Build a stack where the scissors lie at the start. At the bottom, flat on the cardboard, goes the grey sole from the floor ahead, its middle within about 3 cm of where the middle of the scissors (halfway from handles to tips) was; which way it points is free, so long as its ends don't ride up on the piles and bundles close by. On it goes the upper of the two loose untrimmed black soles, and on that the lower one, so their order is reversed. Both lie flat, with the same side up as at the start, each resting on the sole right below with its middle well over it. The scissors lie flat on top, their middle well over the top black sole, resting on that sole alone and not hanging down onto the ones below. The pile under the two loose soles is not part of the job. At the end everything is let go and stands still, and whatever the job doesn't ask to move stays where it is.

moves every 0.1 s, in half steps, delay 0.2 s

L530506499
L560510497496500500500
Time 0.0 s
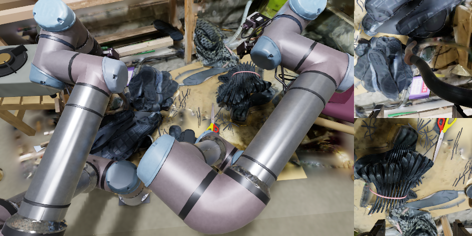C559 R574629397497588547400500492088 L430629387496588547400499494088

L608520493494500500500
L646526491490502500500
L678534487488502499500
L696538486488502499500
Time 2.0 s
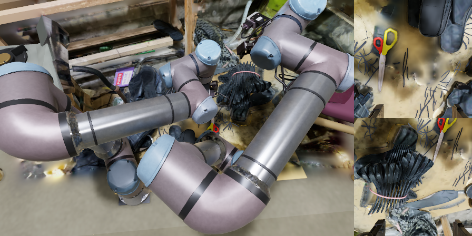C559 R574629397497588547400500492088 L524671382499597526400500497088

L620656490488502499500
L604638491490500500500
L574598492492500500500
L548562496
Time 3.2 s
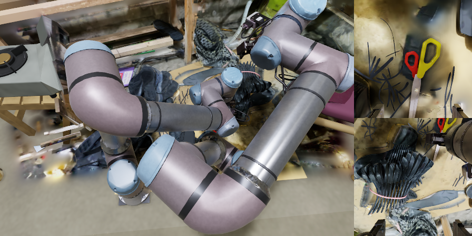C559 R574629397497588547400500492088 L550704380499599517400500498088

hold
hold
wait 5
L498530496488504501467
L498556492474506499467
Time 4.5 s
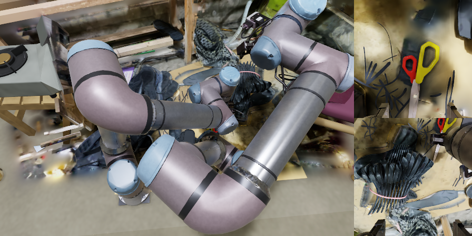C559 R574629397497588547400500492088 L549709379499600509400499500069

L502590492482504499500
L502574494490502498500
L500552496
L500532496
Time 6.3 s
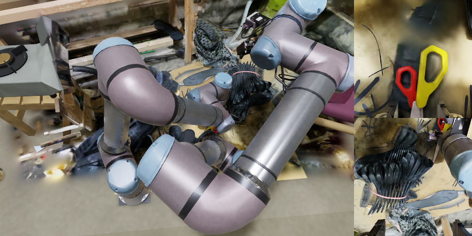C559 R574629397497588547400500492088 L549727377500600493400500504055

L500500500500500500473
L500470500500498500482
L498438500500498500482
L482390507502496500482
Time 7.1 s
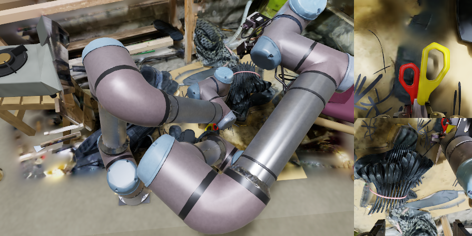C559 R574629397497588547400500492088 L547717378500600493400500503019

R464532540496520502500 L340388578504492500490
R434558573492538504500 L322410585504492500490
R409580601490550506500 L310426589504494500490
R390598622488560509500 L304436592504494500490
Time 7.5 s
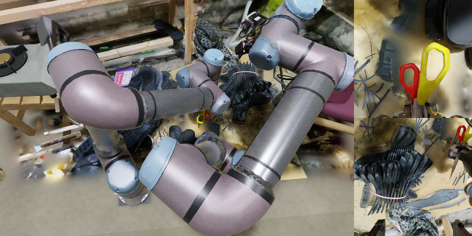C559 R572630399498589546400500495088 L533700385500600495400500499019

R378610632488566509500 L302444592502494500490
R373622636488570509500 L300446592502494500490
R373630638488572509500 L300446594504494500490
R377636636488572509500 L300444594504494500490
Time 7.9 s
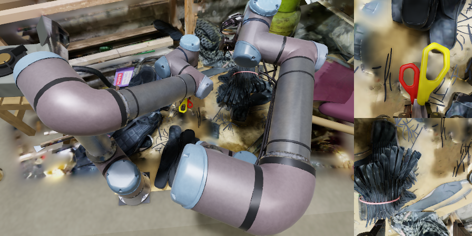C559 R561641412505591541402497518088 L510692397500600496400500497019

R380644634486574509500 L300444594504494500490
R388654628486576509500 L300444594504492500490
R396664623484578509500 L300446594504492500490
R406674617484578509500 L300448594504492500490
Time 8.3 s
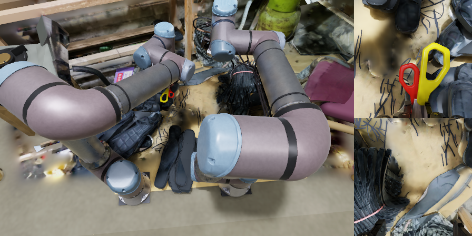C559 R547657428513593533412495547088 L486686408500600498400500494019

R413682612484580509500 L302448594504494500490
R425690604484580509500 L322454583502494500490
R433696595484580509500 L341458574
R448682581486572507500 L386470552
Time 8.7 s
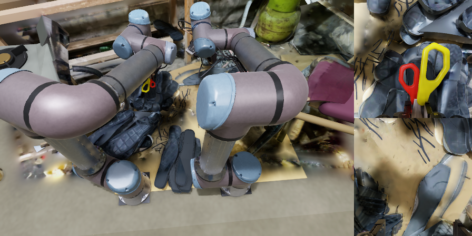C559 R536674441517596524429496570088 L466681418500600499400500491019

R459664566488564507500 L426480534
R472618545492544504500 L459488518
R483578529494528502500 L478494509
R489544517496516502500 L492496502
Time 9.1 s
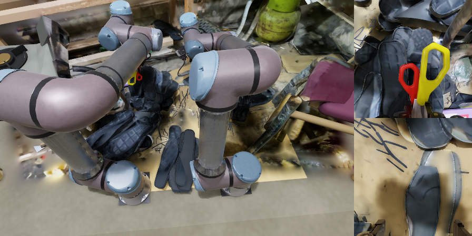C559 R528698453520597511457499590088 L448676427500600499401500489019

R494522508498508500500
R496512504 L506500498
R498506502 L508502498
L508502498
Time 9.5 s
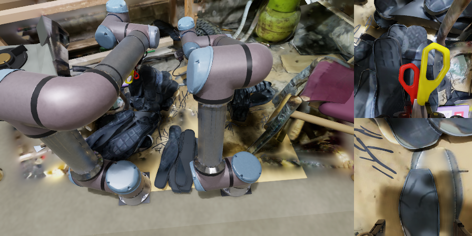C559 R527705455520598507466500594088 L445675428500600499401500489019

L508502498
L506500498
hold
hold
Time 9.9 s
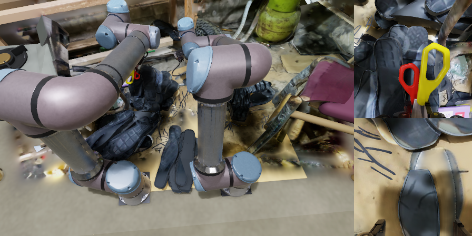C559 R527706456520598507467500594088 L446675427500600499401500489019

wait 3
R486526495497500512500
R469554489493498522500
R457588486488498535500
R451616484486498541500
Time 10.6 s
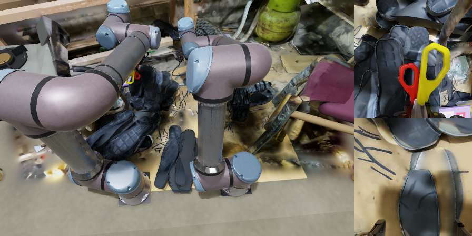C559 R527706456520598507466501594088 L446675427500600499401500489019

R461618486488498535500
R474614491491500524500
R484594493495500514500
R492576496496500506500
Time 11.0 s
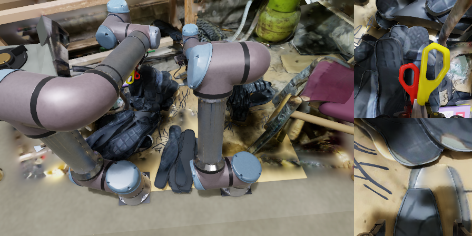C559 R522716454506600502465500594088 L446675427500600500401500489019

R496552498
R498534498
R500520498
R500512498
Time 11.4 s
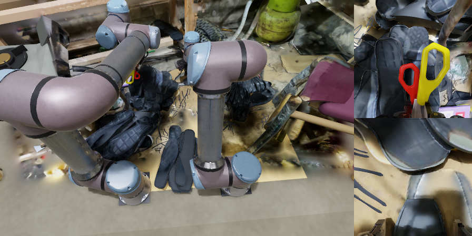C559 R520727454500600500465500594088 L446675427500600500401500489019

R500508498
R500506500
R500504500
hold
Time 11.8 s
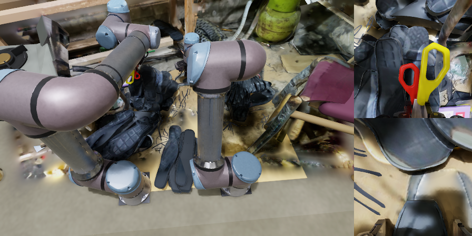C559 R520729453500600500465500594088 L446675427500600499401500489019

hold
hold
hold
hold
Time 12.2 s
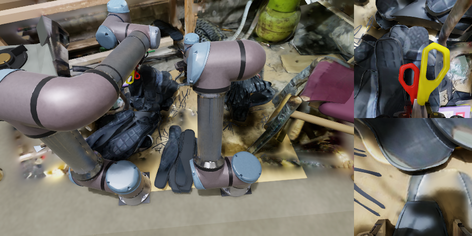C559 R520729453500600499465501594088 L446675427500600499401500489019

R500500500500500500460
R500500500500500500460
R500500500500500500460
hold
R490478493500498502460
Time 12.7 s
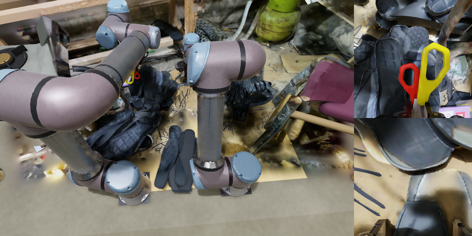C559 R520729453500600499465501594083 L446675427500600499401500489019

R479456483500496502460
R466440456500486504460
R454430428498478506460
R461444392496466508490
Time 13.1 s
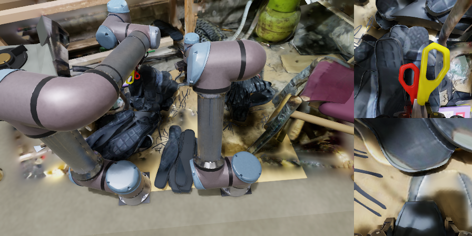C559 R519729453500600499465501594070 L446675427500600499401500489019

R471460365494458510490
R490474346494450510490
R508486335494446510490
R526492331493442510490
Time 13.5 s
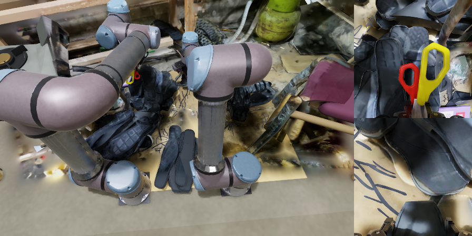C559 R515721444497600498456500590070 L446675427500600499401500489019

R540496330493440510490
R550498331493436510490
R558500333491434510490
R566500335490432508490
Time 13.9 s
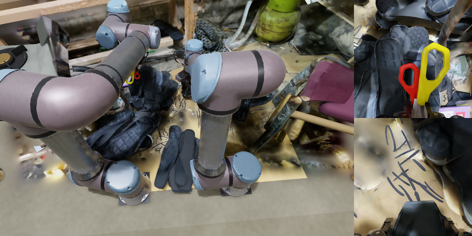C559 R517720422494600494434501575070 L446675427500600499401500489019

R572500336490432508490
R578500340488430507490
R582500342488430507490
R588500343488428505490
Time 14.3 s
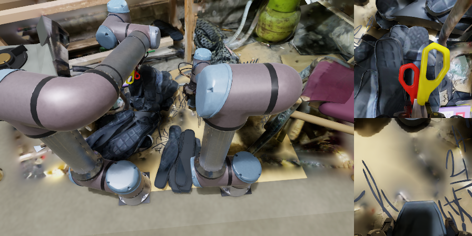C559 R523720405492599489418500557070 L446675427500600499401500489019

R593500347488426505490
R595500349488426503490
R597502351486424503490
R601504353486424501490
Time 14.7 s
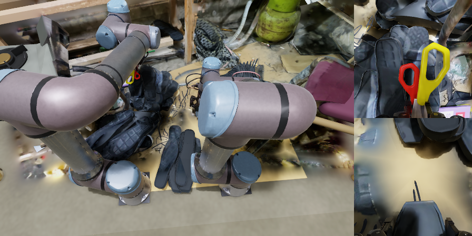C559 R535719384495598481404500527070 L446675427500600499401500489019

R605504355486422501490
R609506358486422499490
R611508360486422499490
R596524381488432499490
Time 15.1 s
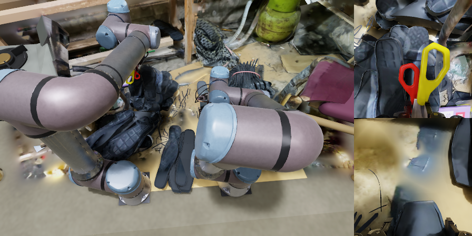C559 R547719367501597475400500496070 L446675427500600499401500489019

R581540400490442498490
R555548431494460498490
R534552456496476498490
R517540475498488500490
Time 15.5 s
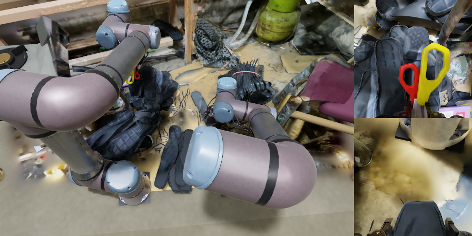C559 R559722352510596472405500467070 L446675427500600499401500489019

R507528488498494500490
R504516492
R502508496
R500504496
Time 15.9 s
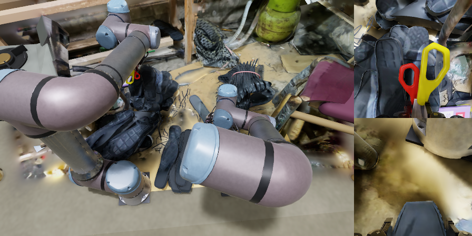C559 R562727348512595472408500460070 L446675427500600499401500489019

R500502496
hold
hold
hold
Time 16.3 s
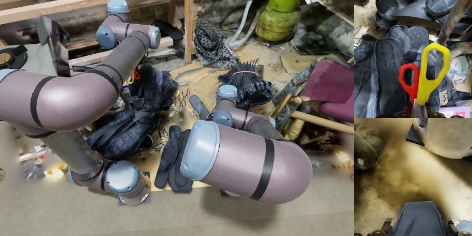C559 R562727348512595472408500460069 L446675427500600499401500489019

hold
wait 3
R500500502502500500514
R500500502502500500510
R500500502502500500510
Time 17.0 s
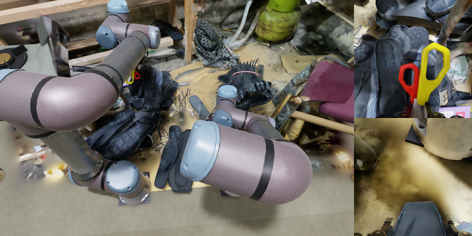C559 R562727348512595471408499460069 L446675427500600499401500489019

R500500502500500500510
R500500502500500500510
hold
hold
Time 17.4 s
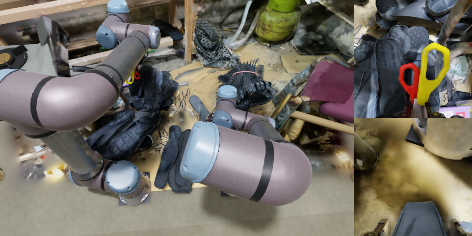C559 R562727348512595472408500460081 L446675427500600499401500489019

hold
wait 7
R496470506
R491442512
R477392513508512500500
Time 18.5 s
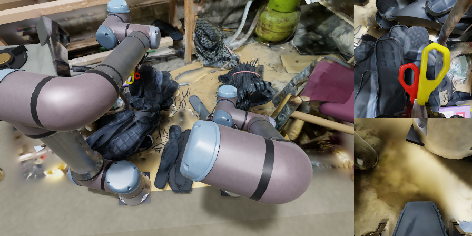C559 R562727348512595472408500460079 L446675427500600499401500489019

R463352512514522499500
R432332507524538499500
R406322503532550498500
R366352503534554498500
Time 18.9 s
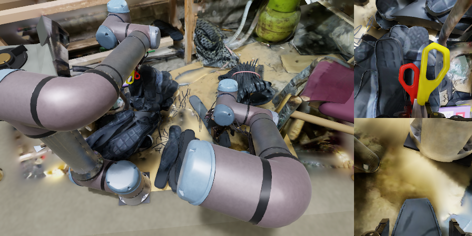C559 R560717350511596473407501463079 L446675427500600499401500489019

R332382504536556498500
R308422507534554498500
R292452510534554498500
R304474512530548499500
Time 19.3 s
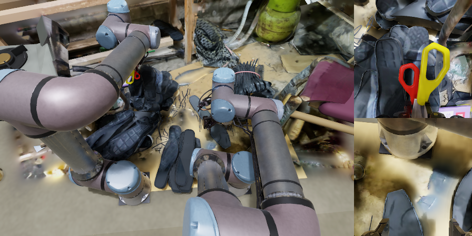C559 R549700351508598483402505481079 L446675427500600499401500489019

R322488511526542499500
R372494506518530501500
R416498504512518501500
R452500502506510502500
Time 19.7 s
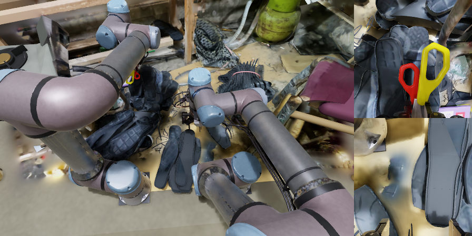C559 R525694352507600495400508504079 L446675427500600499401500489019

R476500501
R488500501
R494500500
hold
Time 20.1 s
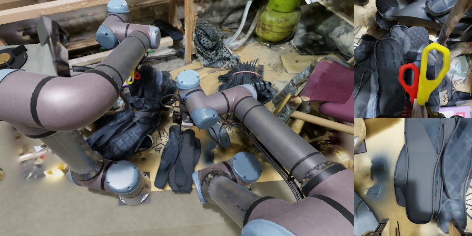C559 R515694353507600499401507512079 L446675427500600499401500489019

hold
hold
hold
hold
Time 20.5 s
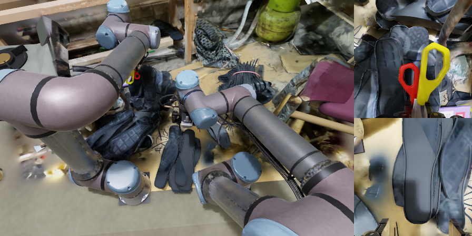C559 R515694353506600499401506512079 L446675427500600499401500489019

R501522480
R498546458500498500500
R497578436
R494602420500496500500
R497612432
R501614448
R502598468
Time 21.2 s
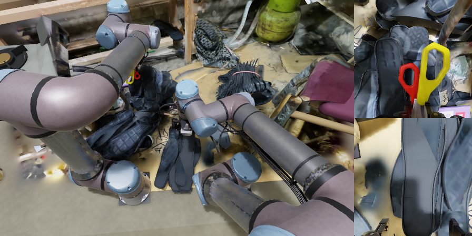C559 R514702347506600499401506511079 L446675427500600499401500489019

R505584480
R503558488
R504536492
R502520496
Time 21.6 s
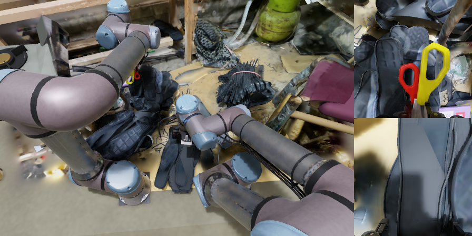C559 R514714342506600500401506510079 L446675427500600499401500489019

R502512496
R502506498
R500504498
hold
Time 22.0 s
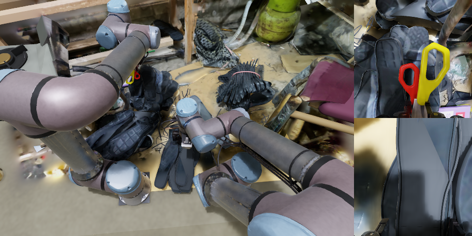C559 R514717342506600500401506510079 L446675427500600499401500489019

hold
hold
hold
hold
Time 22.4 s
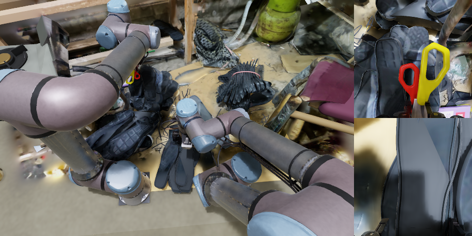C559 R515717341506600499401506510079 L446675427500600499401500489019

hold
hold
hold
hold
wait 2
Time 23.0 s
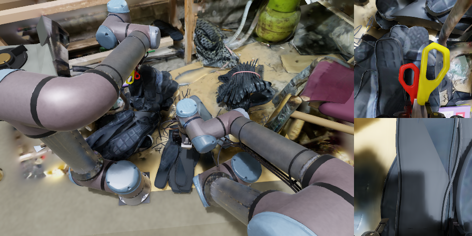C559 R514717341506600499401507510079 L446675427500600499401500489019

hold
hold
hold
hold
hold
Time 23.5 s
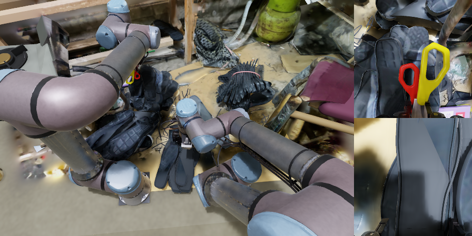C559 R514717341507600499401507510079 L446675427500600499401500489019

hold
hold
hold
hold
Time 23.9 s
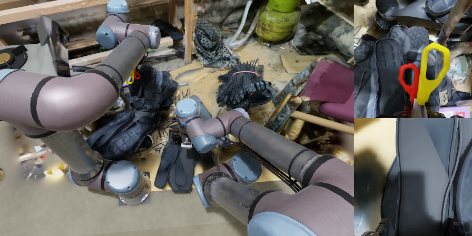C559 R514717341506600499401507510079 L446675427500600499401500489019

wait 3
R500502500500500500460
R500504500500500500460
R500504500500500500460
R502504498
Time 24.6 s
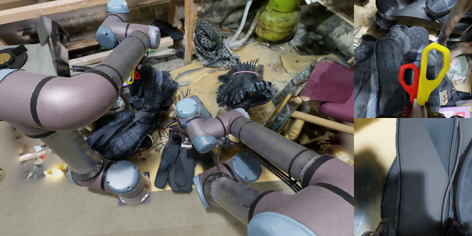C559 R514717341506600499401506510079 L446675427500600499401500489019

R502474508500500498460
R503444516500500498460
R504414548496500498460
R506390580492500500460
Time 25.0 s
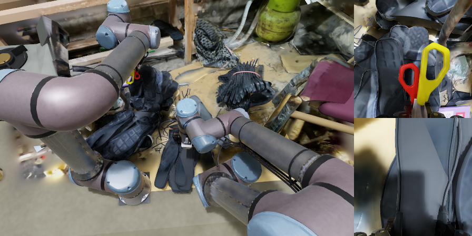C559 R514717342506600499401506510063 L446675427500600499401500489019

R512394624486502501490
R520404659480502503490
R535430673480482501490
R551452676484462501490
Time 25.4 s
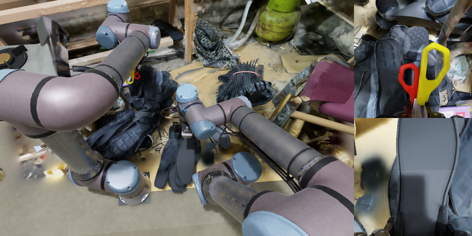C559 R515706350507600497401507510063 L446675427500600499401500489019

R570474671488442501490
R586490666492426498490
R596506657494418498490
R602518653496412498490
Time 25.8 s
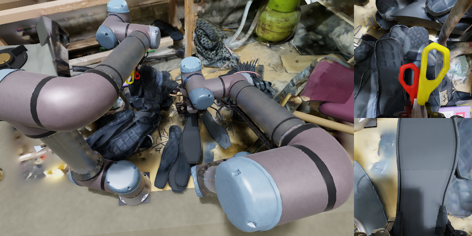C559 R520699371507599491400507497063 L446675427500600499401500489019

R591540632500420500490
R580560612504430502490
R558584579508450506490
R539604552512468507490
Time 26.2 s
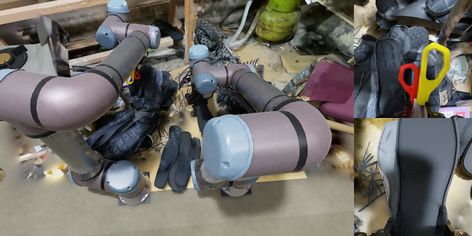C559 R531701389511599492407507463063 L446675427500600499401500489019

R521610529514482507490
R511610513514490507490
R504594506510494506490
R502578502506498504490
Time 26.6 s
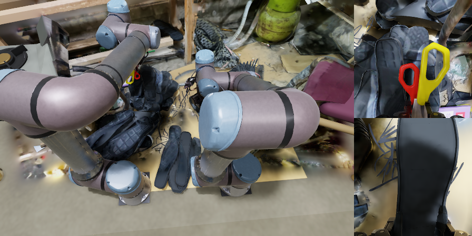C559 R537712397509600498414507449063 L446675427500600499401500489019

R500554500
R500534498
R500520498
R500510498
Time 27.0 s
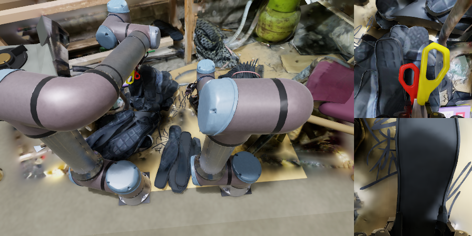C559 R537721398507600502415507448063 L446675427500600499401500489019

R500506498
hold
hold
hold
